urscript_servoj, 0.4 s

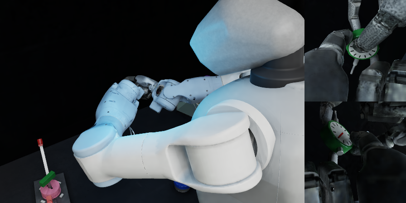R joints 69 -26 9 75 -70 -41 -24, 635 -20 199, 57 72 -39, -77 63 3, 34, tips -55 -72 198, -51 -113 199, -27 -76 98, -7 -80 92, 11 -87 83. L joints 74 -25 14 74 25 -45 -15, 628 -8 190, 65 -76 -6, 4 10 -99, 44, tips -52 70 199, -52 127 200, -22 76 100, -3 78 94, 16 85 83. Camera -194 547 797, 63 -56 -55, -66 -75 0
servoj([1.1972, -0.4556, 0.1644, 1.3081, -1.2217, -0.7215, -0.4142]) # right
rq_move(164) # right
set_thumb([-0.055, -0.072, 0.198]) # right
set_index([-0.051, -0.113, 0.199]) # right
set_middle([-0.027, -0.076, 0.098]) # right
set_ring([-0.007, -0.080, 0.092]) # right
set_little([0.011, -0.087, 0.083]) # right
servoj([1.2860, -0.4279, 0.2376, 1.2849, 0.4373, -0.7787, -0.2703]) # left
rq_move(138) # left
set_thumb([-0.052, 0.070, 0.199]) # left
set_index([-0.052, 0.127, 0.200]) # left
set_middle([-0.022, 0.076, 0.100]) # left
set_ring([-0.003, 0.078, 0.094]) # left
set_little([0.016, 0.085, 0.083]) # left

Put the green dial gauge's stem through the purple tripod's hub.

servoj([1.2038, -0.4496, 0.1612, 1.3047, -1.2282, -0.7179, -0.4186]) # right
rq_move(255) # right
set_thumb([-0.050, -0.081, 0.195]) # right
set_index([-0.047, -0.102, 0.195]) # right
servoj([1.2877, -0.4298, 0.2392, 1.2922, 0.4394, -0.7825, -0.2690]) # left
rq_move(181) # left
set_index([-0.052, 0.126, 0.199]) # left
